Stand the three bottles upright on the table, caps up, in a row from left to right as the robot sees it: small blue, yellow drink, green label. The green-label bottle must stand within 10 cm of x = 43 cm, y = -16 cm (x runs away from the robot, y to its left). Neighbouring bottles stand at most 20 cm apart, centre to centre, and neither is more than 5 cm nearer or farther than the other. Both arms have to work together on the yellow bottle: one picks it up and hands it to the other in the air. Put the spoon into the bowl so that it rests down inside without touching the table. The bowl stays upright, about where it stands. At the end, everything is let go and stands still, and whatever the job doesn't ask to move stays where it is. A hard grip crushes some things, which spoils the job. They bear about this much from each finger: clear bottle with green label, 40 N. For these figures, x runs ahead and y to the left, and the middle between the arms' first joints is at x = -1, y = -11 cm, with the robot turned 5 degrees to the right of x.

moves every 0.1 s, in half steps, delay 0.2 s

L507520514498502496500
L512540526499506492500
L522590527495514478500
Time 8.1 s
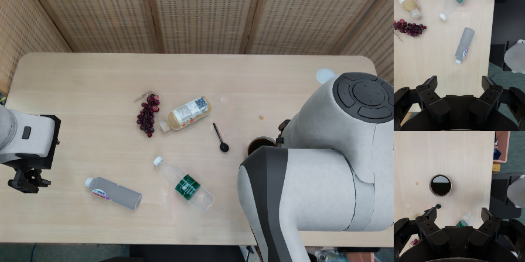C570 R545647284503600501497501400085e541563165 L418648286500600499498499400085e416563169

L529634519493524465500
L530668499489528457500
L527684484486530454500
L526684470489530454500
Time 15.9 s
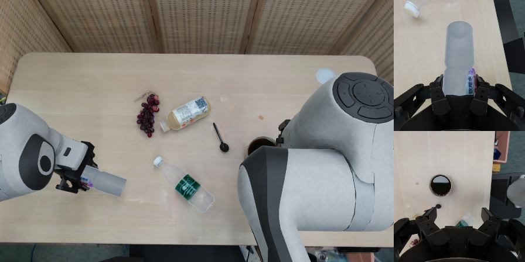C570 R545647284503600501497501400085e541563165 L419698288511598482479485403054e414556213

L485478540509478557490
L487476544506478558490
L487476546503478558490
L490480552502478559490
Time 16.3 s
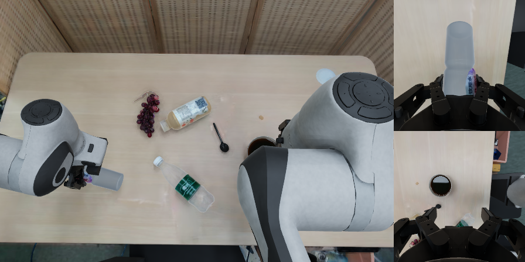C570 R545647284503600501497501400085e541563165 L417696290485598485493484402054e416556212

L493486554502480559490
L496494557499480560490
L502498557498480558490
L508504559498480558490
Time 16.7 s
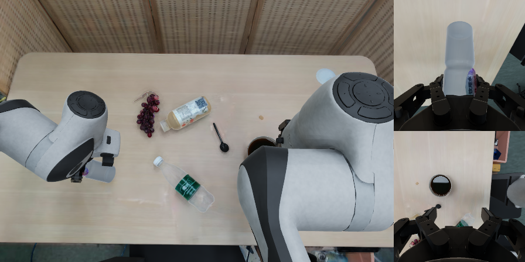C570 R545647284503600501497501400085e541563165 L412690294454587484512488401054e420557218

L513506559496482557490
L516510555496484554490
L518514552495484549490
L521520547495486543490
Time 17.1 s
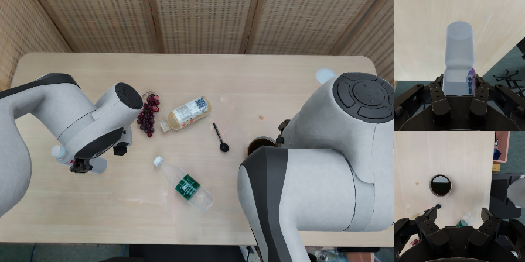C570 R545647284503600501497501400085e541563165 L410687299434572478524493403054e425560229

L522524542495488537490
L521530534494492529490
L521534525495494522490
L519540518494498513490
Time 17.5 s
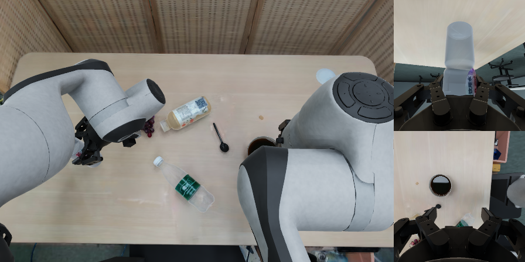C570 R545647284503600501497501400085e541563165 L410687304422556472533499406054e430566241

L517542514494500508490
L515544510495502503490
L516544509
L516542509
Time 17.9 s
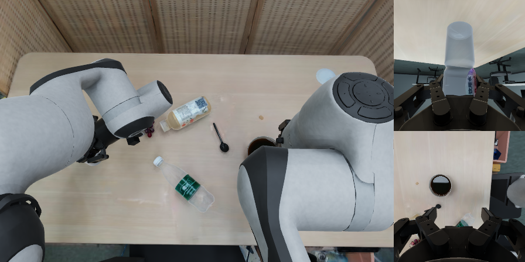C570 R545647284503600501497501400085e541563165 L411691305419550470536501407054e433571248

L516542509
L518540510
L518538510
L518536510
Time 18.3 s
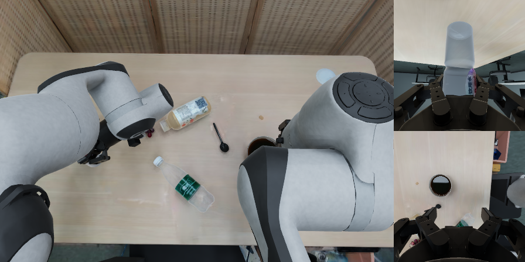C570 R545647284503600501497501400085e541563165 L410694305418549469536501407054e434572251

L518532510
L518530510
L518528510
L518526510
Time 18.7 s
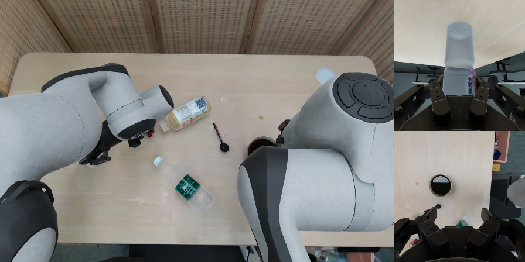C570 R545647284503600501497501400085e541563165 L410695305418549469536501407054e435573252

L518526510
L518526510
L516522509
L512516505
L506510502
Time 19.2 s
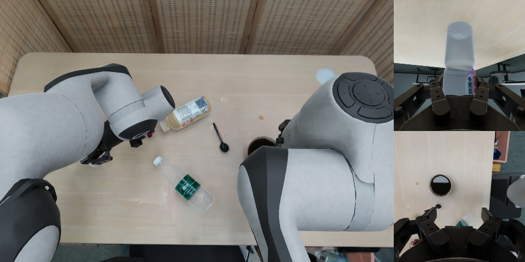C570 R545647284503600501497501400085e541563165 L411697306418549470535501406054e435574252

L504510501
L504510501
L504510501
L506510500
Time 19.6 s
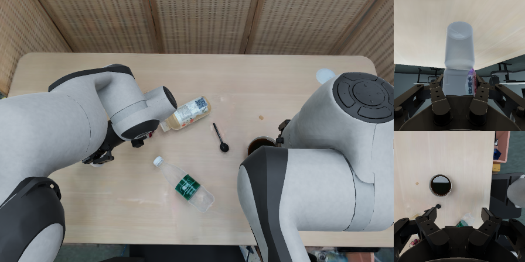C570 R545647284503600501497501400085e541563165 L412697306418549470534501406054e436575253

L504510498
L504510498
L504510498
L503504497503498500525
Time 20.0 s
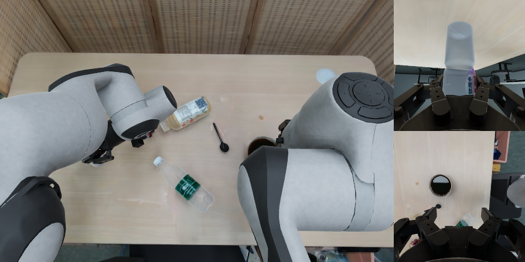C570 R545647284503600501497501400085e541563165 L412697307418549470534500406054e436575253

L501500496502498501525
L501500496502498501531
L501498496503498503524
L500496494503498503515
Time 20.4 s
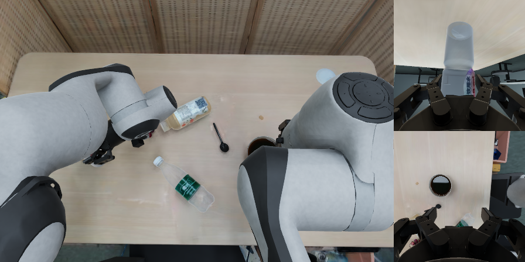C570 R545647284503600501497501400085e541563165 L412697307418549470534500406066e436575253

L497494495504498501506
L497494495
L495492493
L497494495
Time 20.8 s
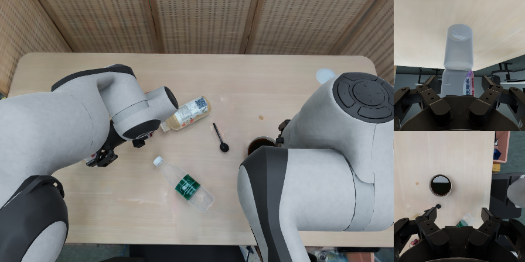C570 R545647284503600501497501400085e541563165 L413698307418549471534500406085e436575254

L497494495
L498494493
L498494493
L498494493
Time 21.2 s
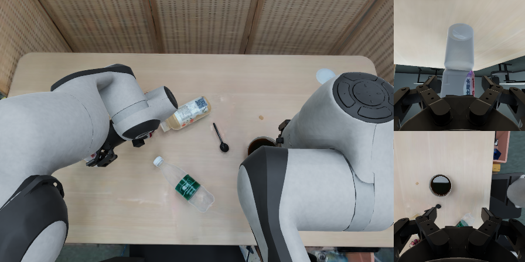C570 R545647284503600501497501400085e541563165 L412698307418549470535501406085e436575254

L508484496
L517476501
L536458507
L552444513
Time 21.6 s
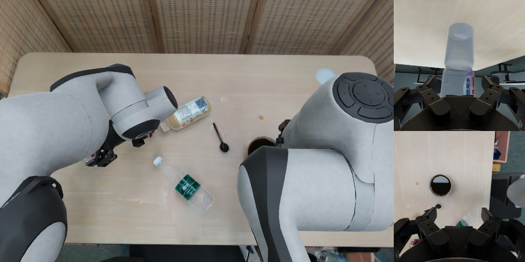C570 R545647284503600501497501400085e541563165 L413697307418549471535502406085e436575253

L579432525501498490500
L600428537504496480500
L622440554510496464500
L633454566513494454500
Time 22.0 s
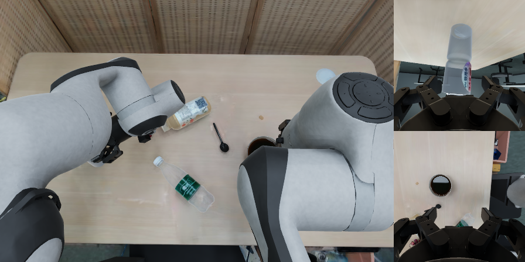C570 R545647284503600501497501400085e541563165 L422690310420553473535504406085e437572249

L641476575516494448500
L644494580517494443500
L644512583517494443500
L643524585517494443500
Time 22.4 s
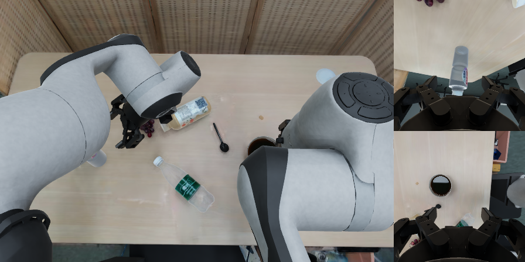C570 R545647284503600501497501400085e541563165 L440684318434571477538506408085e437570246

L642534586517494443500
L643544588517494443500
L643556588517496443500
L643566588517496443500
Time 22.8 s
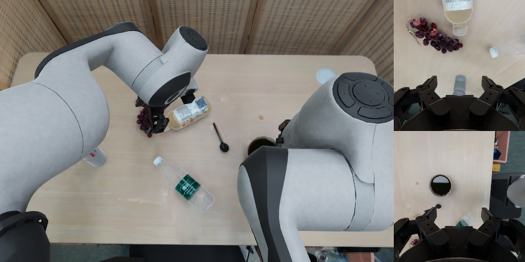C570 R545647284503600501497501400085e541563165 L462685329458590485543506410085e437570247

L627574579514496449500
L611580570513496454500
L578580553508498462500
L556576539506500471500
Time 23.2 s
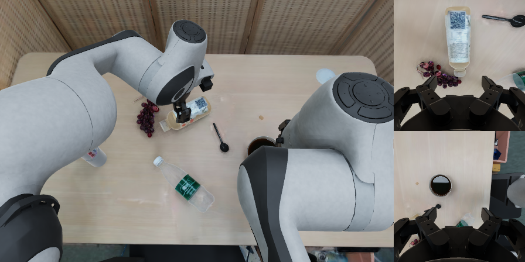C570 R545647284503600501497501400085e541563165 L481692340484599496547504412085e438574251

L532560527501502480500
L520544517500502487500
L514526512498504490500
L512516508498504493500
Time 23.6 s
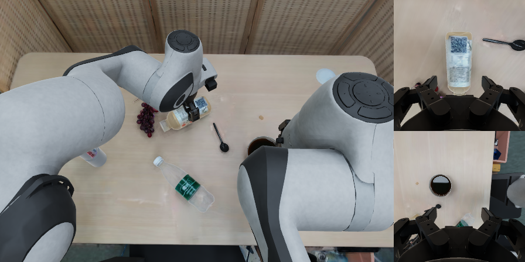C570 R545647284503600501497501400085e541563165 L489701345497600501549502413085e438578256

L510510506497504495500
L510510506497504495500
L509510505497504495500
L508510506497504495500
L508512506
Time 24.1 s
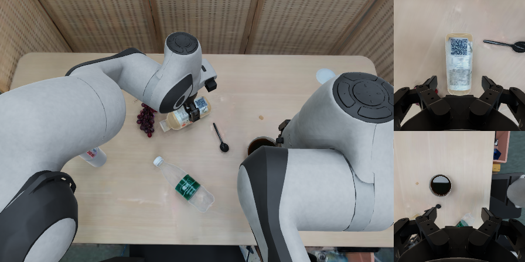C570 R545647284503600501497501400085e541563165 L489702345498600501549502413085e438579257

L506510508
L506508508
L505506507
L505502504
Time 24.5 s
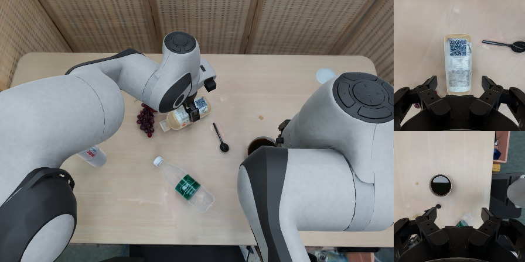C570 R545647284503600501497501400085e541563165 L490703345500600500548500412085e438580258

hold
hold
L498496499
L497498497
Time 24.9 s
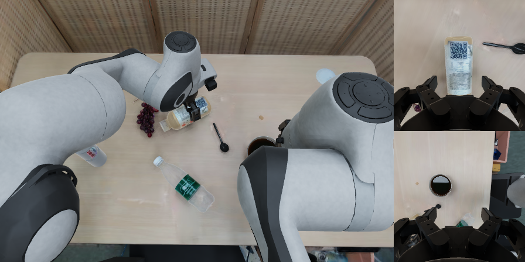C570 R545647284503600501497501400085e541563165 L491704346500600500548499412085e438581259

L497498497
L497498497
L497498497
L497498497
L497498497
L497498497
L497498497
L497498497
L497498497
L497498497
L495516496499496502500
L492532494
L494554495
L498572496
L503576500
L506574502
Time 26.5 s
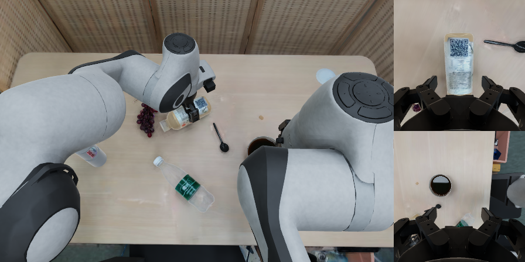C570 R545647284503600501497501400085e541563165 L489706346500600499548499412085e438581260

L507560504
L508544506
L508528509504498501500
L507518511506498502500
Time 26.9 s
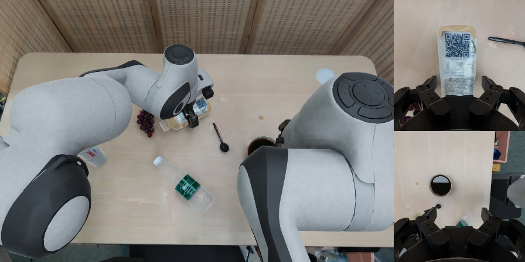C570 R545647284503600501497501400085e541563165 L489716344500600497548497413085e439585263

L507512511506496502500
L507510511504498501500
L505510510504498501460
L505510510504498501460
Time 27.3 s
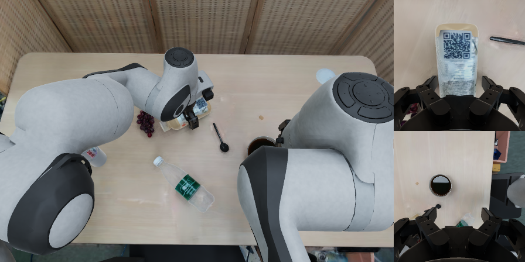C570 R545647284503600501497501400085e541563165 L489717344500600498549498413085e439586264

L505510510504498501460
L504510508504498501460
L503508505502500501460
L505508504502500501460
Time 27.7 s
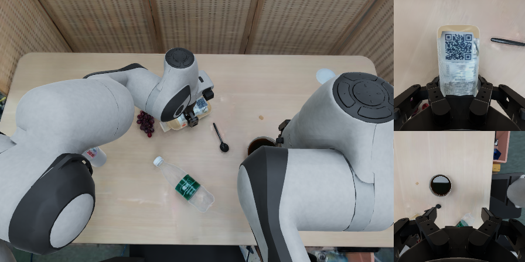C570 R545647284503600501497501400085e541563165 L489718345500600499549499413060e440586264

L503508503502500501460
L503508503502500501460
L503508503
L503508503
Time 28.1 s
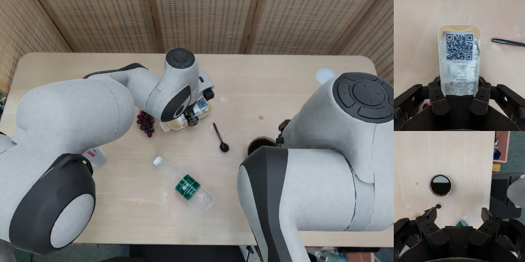C570 R545647284503600501497501400085e541563165 L489717345500600500549500413058e440586263

L503508503
L503508503
L503494503
L503478503
L503470503
L503460503
L503460503
L503460503
L500460503
L499462502
L498466499
L498474496
L500486494
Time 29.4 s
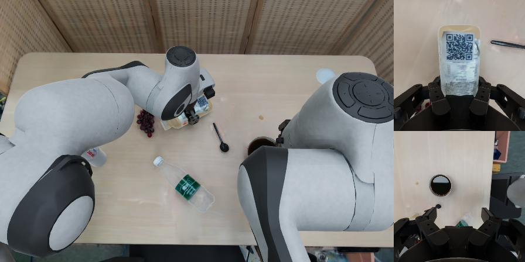C570 R545647284503600501497501400085e541563165 L490714346500600500549500413058e440585263

L501498493
L501508493
L500510494
L501510496
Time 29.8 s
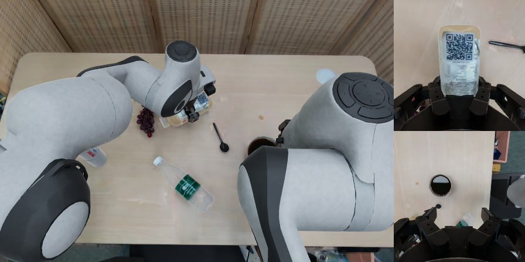C570 R545647284503600501497501400085e541563165 L490711346499600500549501413058e439584261

L501508498
L502506501
L503504503
L503502505
